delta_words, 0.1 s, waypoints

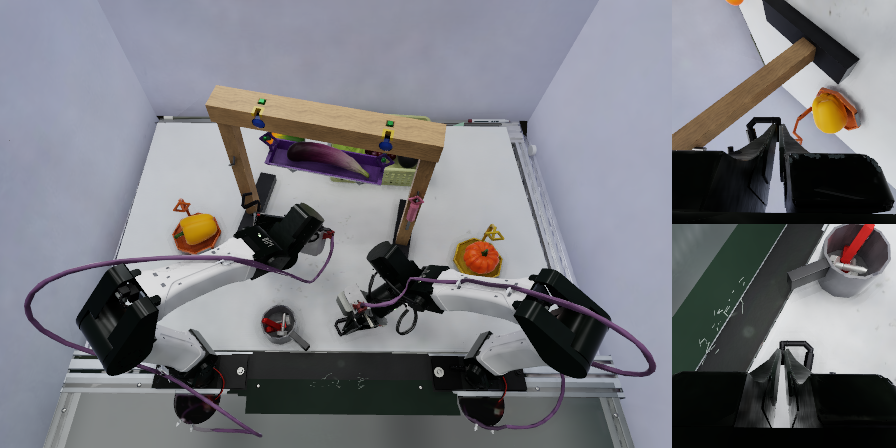R 36 888 252, -78 48 -40, -45 1 89, 5. L -162 787 483, -20 58 79, -21 76 -61, 6. Camera 944, 1 86 51, 100 -1 0

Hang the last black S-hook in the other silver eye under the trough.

R tipaway 0 close 5 L right 30 up 32 away 14 tipaway 1 cw 8 tipleft 15 close 6
